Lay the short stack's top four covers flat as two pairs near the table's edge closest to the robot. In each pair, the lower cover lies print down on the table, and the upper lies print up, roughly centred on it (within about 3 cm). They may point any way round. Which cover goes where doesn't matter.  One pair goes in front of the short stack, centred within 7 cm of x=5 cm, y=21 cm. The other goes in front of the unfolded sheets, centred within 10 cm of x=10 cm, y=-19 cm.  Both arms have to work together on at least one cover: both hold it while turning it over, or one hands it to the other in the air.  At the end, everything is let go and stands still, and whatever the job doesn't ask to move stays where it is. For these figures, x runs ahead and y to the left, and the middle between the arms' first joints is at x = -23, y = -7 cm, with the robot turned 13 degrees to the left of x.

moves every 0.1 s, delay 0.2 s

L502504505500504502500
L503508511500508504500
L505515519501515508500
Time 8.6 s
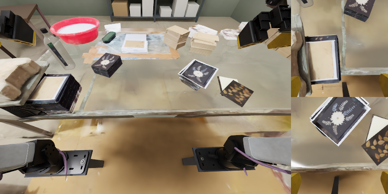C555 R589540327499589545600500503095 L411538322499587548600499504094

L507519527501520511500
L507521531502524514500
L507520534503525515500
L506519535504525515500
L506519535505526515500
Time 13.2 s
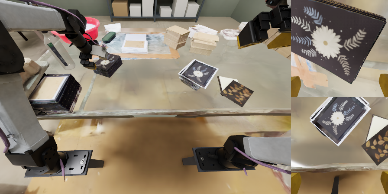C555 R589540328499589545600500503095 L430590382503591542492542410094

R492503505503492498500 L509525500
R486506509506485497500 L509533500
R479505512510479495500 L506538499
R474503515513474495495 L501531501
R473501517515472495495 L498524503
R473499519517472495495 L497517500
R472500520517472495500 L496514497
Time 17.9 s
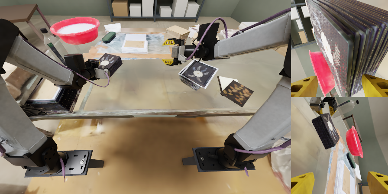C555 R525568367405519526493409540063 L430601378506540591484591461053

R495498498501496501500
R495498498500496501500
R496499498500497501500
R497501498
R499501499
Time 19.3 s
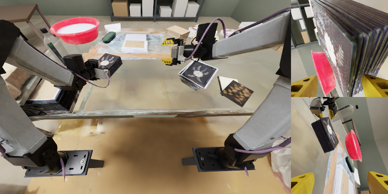C555 R523567367404518523492408538063 L430601377508541591486591461053

L497488499480498504511
L497486497477498504509
L496492490473498504513
L496499483469498503509
L495501476467497502512
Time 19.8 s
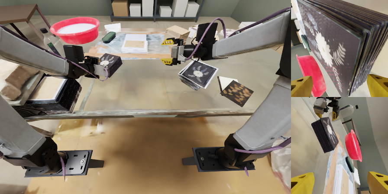C555 R523567367404518523492408539063 L430599378506560580485580441070

L494500473467496500508
L494485476475497500505
L495474479483498501500
L501475491486497499509
L507475503489496497508
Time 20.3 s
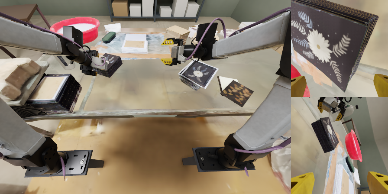C555 R523567367404518523492408539063 L429595375504581559487559420082

L507479507493496497500
L508503504490498498500
L508522497486499500500
L509526499486500501500
L509518501489501501500
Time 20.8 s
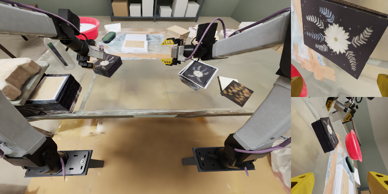C555 R523567367404518523492408539063 L429589379504585553492553416090

L506508500493501501500
L505503501495501501500
L505504500495501501500
L505506502495501502500
L505507501495501502500
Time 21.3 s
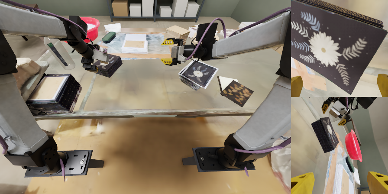C555 R523567367404518523492408539063 L431594381505589546492546411090

L505502498496501502500
L504496496497501501500
L503494496
L503494497
L503493498
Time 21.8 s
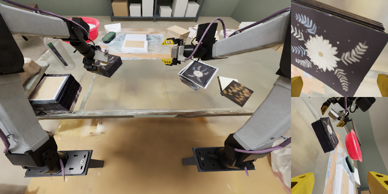C555 R523567367404518523492408539063 L431596381504590543492543410090

L503493498
L503493499
L503493499
L503494499
L502497499
L501499498
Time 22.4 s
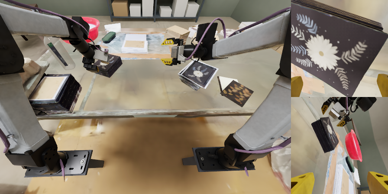C555 R523567367404518523492408539063 L431595381505591542492542410090

L500498500
L499498501
L500498501
hold
hold
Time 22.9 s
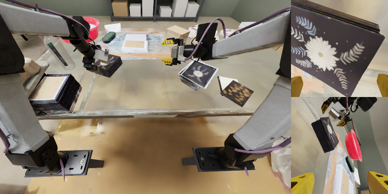C555 R523567367404518523492408539063 L432595380504591541491542409090

hold
L500509501
L501520502
L501526502
L500532500
L500532500
L500532500
L499528497
L498524494
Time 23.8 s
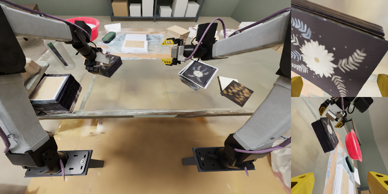C555 R523567367404518523492408539063 L432600381504590543491543410090

L495519488
L493515483
L492509480
L491503478
L490503476
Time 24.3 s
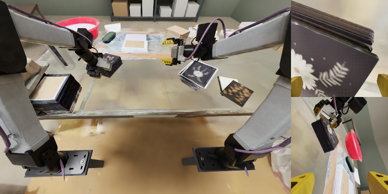C555 R523567367404518523492408539063 L432606378504590543491543410090

L488503476
L487503476
L487503476
L488502476
L489502476
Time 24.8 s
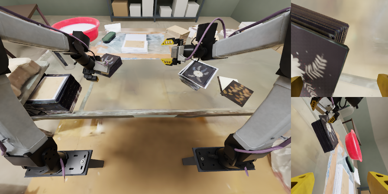C555 R523567367404518523492408539063 L429606370503590542491543410090

L492501482
L494500487
L497495493
L498489494
L498481495
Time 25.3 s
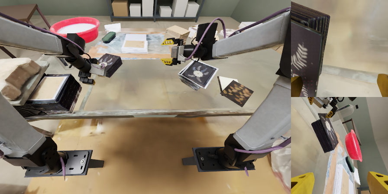C555 R523567367404518523492408539063 L427605365503591542491542410090

L498474496
L501478508507501500492
L503484516512502501492
L504493519514503501500
L502499515511502501500
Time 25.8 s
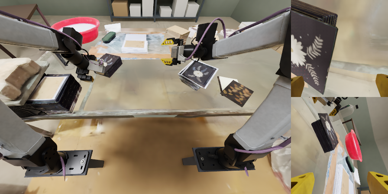C555 R523567367404518523492408539063 L427599366503589546490546412082

L503501514516503502492
L503502514520503503492
L502501511518503503495
L502494515521502502491
L502487520526502501492
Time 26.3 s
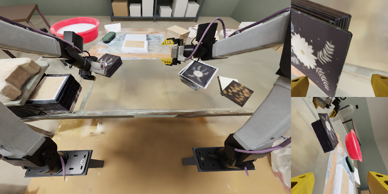C555 R523567367404518523492408539063 L428603369503582557487557419075

L502488517524502501500
L502488515527502500491
L502485517530502500491
L502486515532502498489
L502486515532502498494
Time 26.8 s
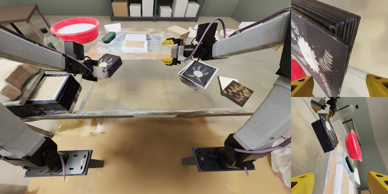C555 R523567367404518523492408539063 L428604372503566575485574435058

L503487514527502497495
L503487511523502497500
L502485508517502497500
L502488505512502498500
L502494502507502498500
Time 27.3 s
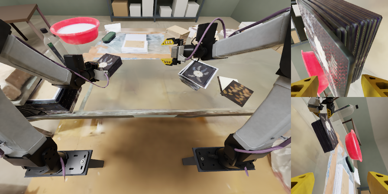C555 R523567367404518523492408539063 L429602376505544590486589457051

L502500499504501498500
L501504497
L501506497
L501506497
L501503499
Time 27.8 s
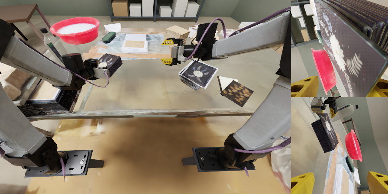C555 R523567367404518523492408539063 L429599376506538592486592463051

hold
hold
hold
L499502499
L499502499
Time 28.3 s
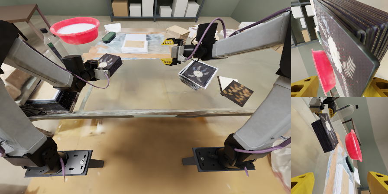C555 R523567367404518523492408539063 L430600376507537593487592464051

L499502499
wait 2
L500495502499500501493
L501490505499500501493
L502482506499500501486
L502472508501500501489
L502464509502500501481
L502459509503500500486
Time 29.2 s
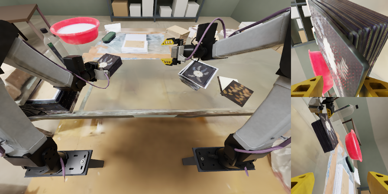C555 R523567367404518523492408539063 L430601376507541591487591460034

L502462510503500501480
L503465509502500501487
L503468509502500501487
L503468507501500501493
L502470503
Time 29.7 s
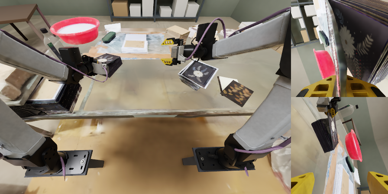C555 R523567367404518523492408539063 L430590380507538592487592463005

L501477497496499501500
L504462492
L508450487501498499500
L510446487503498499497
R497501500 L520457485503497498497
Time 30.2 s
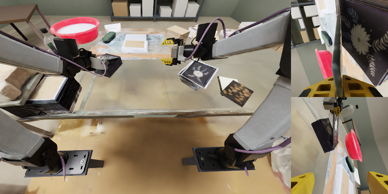C555 R523567367404518523492408539063 L431583378507541591487591460004

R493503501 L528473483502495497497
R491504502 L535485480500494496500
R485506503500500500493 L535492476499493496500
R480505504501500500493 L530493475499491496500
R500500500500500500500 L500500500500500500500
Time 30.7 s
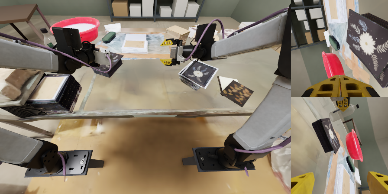C555 R522569367404518523492409540060 L446574372510539591490592462000

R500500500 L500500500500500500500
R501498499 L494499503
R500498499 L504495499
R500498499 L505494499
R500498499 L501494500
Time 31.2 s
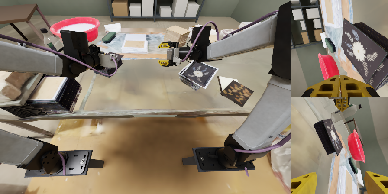C555 R519571367404519522491409541056 L449576370509541591492591459000

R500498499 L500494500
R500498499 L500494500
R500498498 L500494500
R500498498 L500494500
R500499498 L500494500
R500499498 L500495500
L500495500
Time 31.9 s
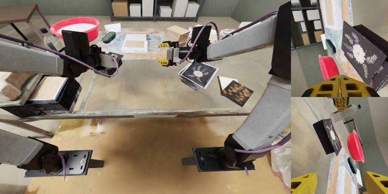C555 R519570367404518522492409539056 L449576370510541591492591460000

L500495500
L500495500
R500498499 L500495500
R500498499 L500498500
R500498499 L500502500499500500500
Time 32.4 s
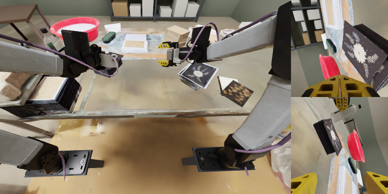C555 R519571367404519522492409540056 L449575370509540591491591460000

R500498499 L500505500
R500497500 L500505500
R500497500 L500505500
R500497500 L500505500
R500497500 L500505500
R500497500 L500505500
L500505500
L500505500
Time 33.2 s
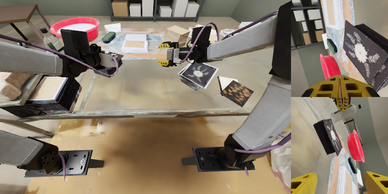C555 R519570367404519522492409540056 L449575370509540591491591461000

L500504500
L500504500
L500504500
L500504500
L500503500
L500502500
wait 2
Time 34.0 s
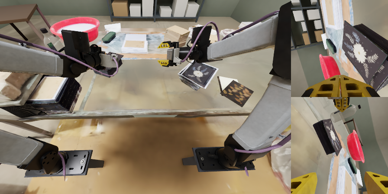C555 R519570367404519522492409540056 L449576370509541591491591460000

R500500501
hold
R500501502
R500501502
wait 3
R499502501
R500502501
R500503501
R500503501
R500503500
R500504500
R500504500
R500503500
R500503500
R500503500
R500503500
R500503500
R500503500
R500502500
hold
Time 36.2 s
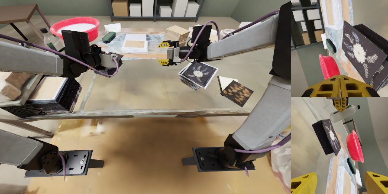C555 R519570367404518522492408539056 L449576370509541591491591460000

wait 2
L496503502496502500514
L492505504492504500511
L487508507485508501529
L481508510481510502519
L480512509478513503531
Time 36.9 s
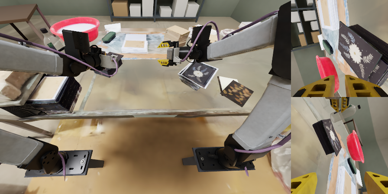C555 R519570367404518522492409540056 L448578370511547587491588453021

L482518505475515504521
L484524501472517505531
L483525498471517506521
L485528497471516507528
L487531497470515507518
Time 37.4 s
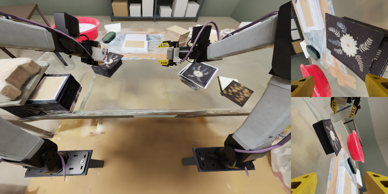C555 R519570367404518522492409540056 L438580378517569571481573434071

L495533497474512506510
L501531495479509504500
L503527491483507503500
L504520494488505502500
L503511497492504501500
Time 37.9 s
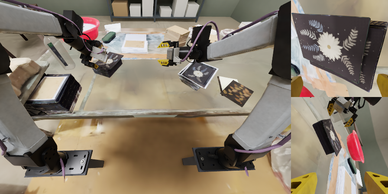C555 R519570367404518522492409540056 L434591382517586548469551420089

L503508498494503501500
L503507499495503501500
L504508500495503502500
L503509500495503502500
L502504498496502502500
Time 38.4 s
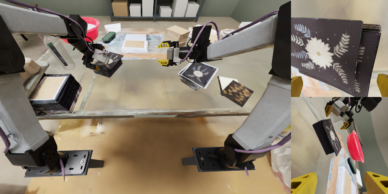C555 R519570367404518522492409540056 L435594383517589542468545417089

L500498495497502501500
L500496495498502501500
L500496496
L500495497
L501495498
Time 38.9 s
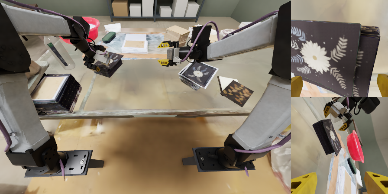C555 R519570367404518522492409540056 L435596383516590540467543416089

L501495498
L501495498
L501495498
L501496499
L501497499
L501497500
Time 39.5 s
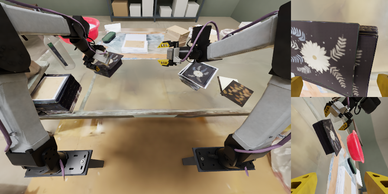C555 R519570367404518522492409540056 L435596382516591539466542416089

L501498500
L501498500
L500498500
L500498500
hold
L500498500
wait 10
